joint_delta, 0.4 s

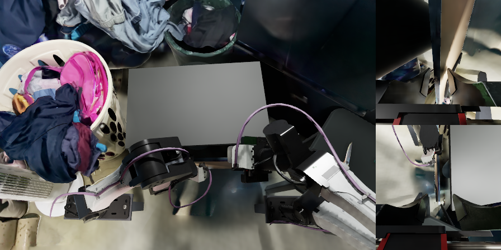R joints 37 51 25 -31 -24 -49, 143 -146 618, 16 63 -76, 98 -1 19, 69. L joints -67 142 31 51 -22 33, 186 82 381, 53 -28 -80, -84 -1 -55, 47. Camera 4 -8 1355, 32 5 -95, 2 -100 -5

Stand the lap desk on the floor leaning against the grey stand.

R503498508467493495501 L499591571495328515517
